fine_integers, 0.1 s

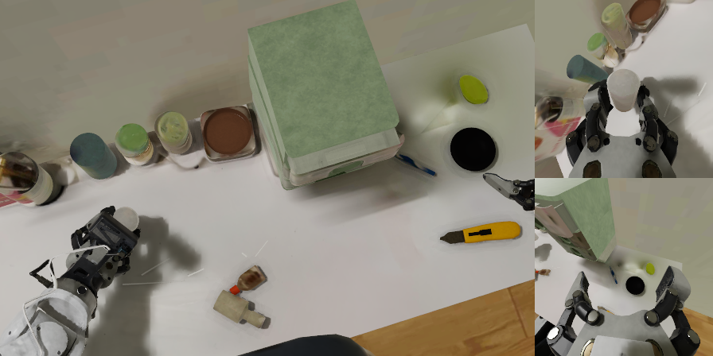R 355 -452 235, 88 36 -30, 37 -93 -1, 120. L 445 165 92, 67 -52 -53, -73 -57 -38, 45. Camera 195 -18 1213, 22 -7 -97, -29 -96 0
35538,-45221,23501,-23162,-4390,-17019,12020,44548,16470,9190,22670,-14092,14699,4546

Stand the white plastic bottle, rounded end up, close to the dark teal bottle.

35538,-45221,23501,-23162,-4390,-17019,12020,47033,17996,8782,21921,-11014,15570,146
